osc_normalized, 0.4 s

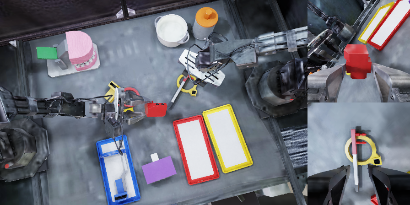R 93 -169 80, 10 14 -99, -70 -69 -17, 27. L 26 3 85, -17 -96 -24, -59 29 -75, 43. Camera -159 20 887, 24 -5 -97, -23 -97 -1

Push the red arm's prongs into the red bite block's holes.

[0.018, 0.015, -0.069, -0.014, -0.034, 0.028, 0.13, 0.000, 0.000, 0.000, 0.000, 0.000, 0.000, 1.00]
